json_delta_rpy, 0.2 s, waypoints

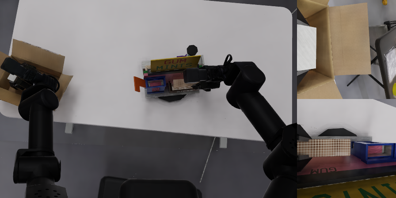R 519 -109 123, 4 40 -92, 96 23 14, 21. L 462 584 83, 22 72 -66, 95 -30 0, 65. Camera 130 17 1420, 22 3 -97, 14 -99 0

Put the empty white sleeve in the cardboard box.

{"right": {"position": {"x": -0.2, "y": 0.0, "z": 0.2}, "rotation": {"roll": 0.0, "pitch": -0.1, "yaw": 0.1}, "grip": 0.13}, "left": {"position": {"x": -1.1, "y": -0.6, "z": -12.9}, "rotation": {"roll": 0.2, "pitch": 0.0, "yaw": -0.8}, "grip": 0.55}}
